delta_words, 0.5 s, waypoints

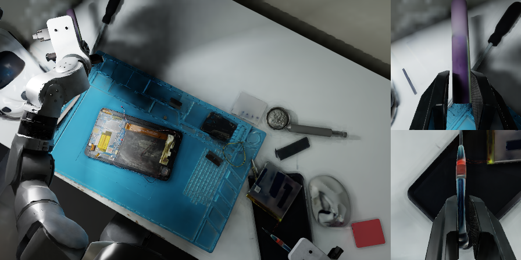R 199 806 -95, -40 86 32, 64 0 77, 9. L -254 778 345, -17 70 69, 97 0 24, 18. Camera 861, 0 98 19, 100 0 0

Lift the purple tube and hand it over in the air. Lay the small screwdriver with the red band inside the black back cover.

R right 9 down 38 near 6 tipnear 1 tipright 1 close 9 L right 0 tipaway 0 close 18
